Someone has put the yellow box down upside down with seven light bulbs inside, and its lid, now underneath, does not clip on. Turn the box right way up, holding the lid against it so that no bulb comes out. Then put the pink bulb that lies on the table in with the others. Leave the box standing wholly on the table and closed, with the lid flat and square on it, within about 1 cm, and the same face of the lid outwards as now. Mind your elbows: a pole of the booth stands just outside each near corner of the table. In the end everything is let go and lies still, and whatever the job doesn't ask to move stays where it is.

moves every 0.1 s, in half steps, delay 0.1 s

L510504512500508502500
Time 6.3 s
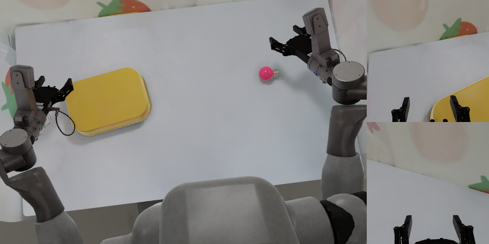C579 R569739362463559572589500546070e595728239 L409742329510559580599497490071e430728205

L520508524497516505500
L527512538494524509500
L533512547496528511500
L537514552496532511500
L540516555493534513500
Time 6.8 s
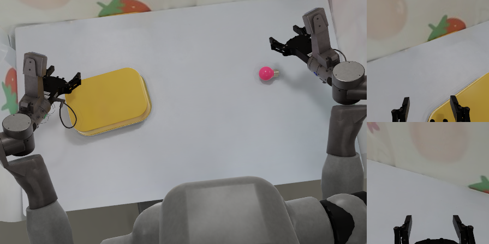C579 R569739362463559572589500546070e595728239 L416744337521562576596502472071e422726211

L536514554493534515500
L537512552495536513500
L531512547497536514500
L528512544495534515500
L525510540495534515500
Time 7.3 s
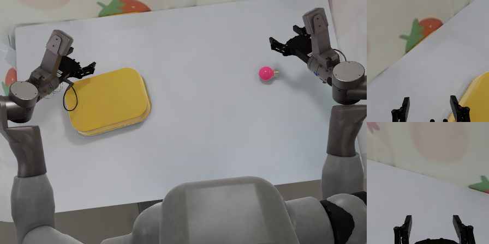C579 R569739362463559572589500546070e595728239 L426748348535569564582510443071e411719226

L523508537497534516500
L516508530497534516500
L516506524497534514500
L507502518497534514500
L504502513499534514500e475450544
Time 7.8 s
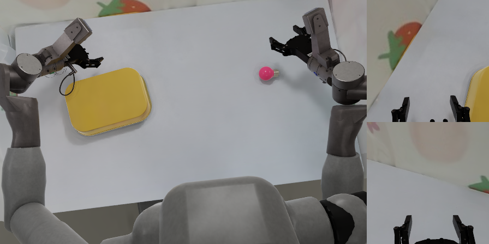C579 R569739362463559572589500546070e595728239 L432750355544575549558517421071e407711241

L498500508499532516500e472448539
L489502502498532520500
L494498501498534518500
L498498502501534516500
L500498500501532516500e489456533
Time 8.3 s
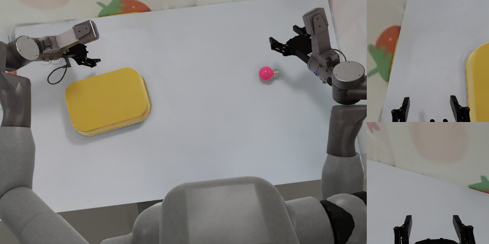C579 R569739362463559572589500546070e595728239 L432751356546582534528523407071e404701250

L498498498501532516500e488452530
L490498498500532520500
L495498497500532518500
L500498498501534516500
L501500496499534516500e502460531
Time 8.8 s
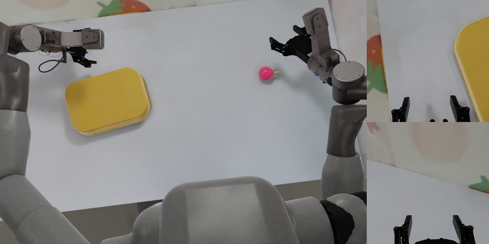C579 R569739362463559572589500546070e595728239 L432751354541589521496525403071e403693258

L500498498499534516500e500454531
L493498496500534518500
L497498495501534515500
L499498494499534514500
L497498493497534514500
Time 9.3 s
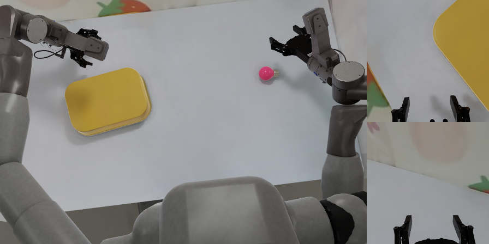C579 R569739362463559572589500546070e595728239 L432751353534594509463522410071e405684265

L497498495499536514500
L497498495498536512500
L500498492496534511500
L494496491493534513500
L496496489493534513500
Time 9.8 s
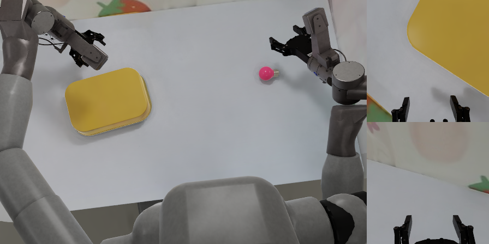C579 R569739362463559572589500546070e595728239 L433751350526597497435515426071e409675272

L492498490495532515500
L496498487495530515500
L498498491496520511500
L498496491498520510500
L498498489500524512500
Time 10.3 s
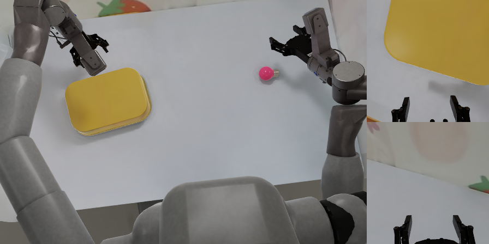C579 R569739362463559572589500546070e595728239 L432751347514598488417505444071e415668278

L502498490500524510500e507468507
L505498495499512504500e507472505
L493496496499504504500
hold
hold
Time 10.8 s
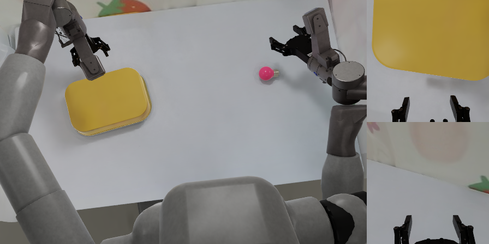C579 R569739362463559572589500546070e595728239 L432750346507599486411500454071e416664279

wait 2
L500528500505510503500
L500554498509520506500
L507574487507522504500
L509578485508520502500
L507556487504512501500
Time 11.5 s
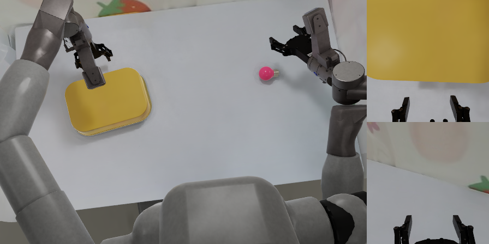C579 R569739362463559572589500546070e595728239 L432760346502600493406499466071e415667278

L509540487502508500500
L506534491504508501500
L507528485e493500495
L505516485e493494496
L501506486
